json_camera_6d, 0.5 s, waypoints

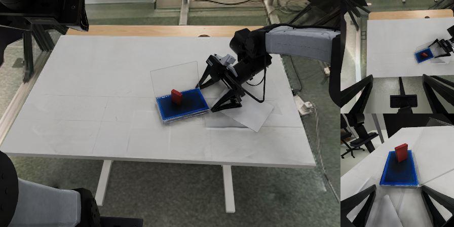R 108 -49 691, -80 58 16, -35 -67 65, 98. L -198 -155 411, 6 13 99, 100 5 -7, 98. Camera 546, -3 -60 -80
{"right": {"position": [0.108, -0.049, 0.691], "rotation": [-0.481, -0.469, -0.741, -0.354, -0.669, 0.653], "gripper": 0.098}, "left": {"position": [-0.198, -0.155, 0.411], "rotation": [0.062, -0.990, 0.126, 0.996, 0.054, -0.068], "gripper": 0.098}}

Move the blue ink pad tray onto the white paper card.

{"right": {"position": [0.094, -0.044, 0.691], "rotation": [-0.478, -0.467, -0.744, -0.356, -0.672, 0.650], "gripper": 0.097}, "left": {"position": [-0.198, -0.155, 0.411], "rotation": [0.062, -0.990, 0.126, 0.996, 0.054, -0.068], "gripper": 0.098}}
